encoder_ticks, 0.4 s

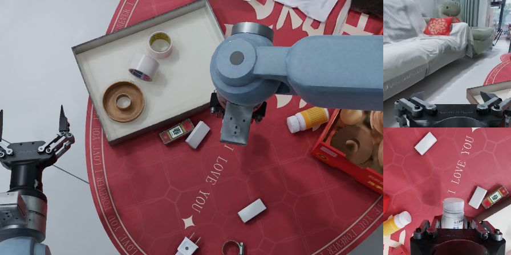R joints 37 50 -84 104 -7 -1 -67, 433 -147 83, 7 -3 -100, 43 90 0, 40. L joints 73 -80 -31 -114 -8 24 7, 534 198 127, 94 -17 -29, -18 -98 -1, 104. Camera 164 7 1101, 26 -7 -96, -26 -97 0
2464,2614,1088,3234,1967,2039,1290,40,2875,1137,1700,747,1958,2326,2125,104

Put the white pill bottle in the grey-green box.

2447,2700,1114,3111,2007,2033,1278,0,2875,1137,1700,747,1958,2326,2125,104
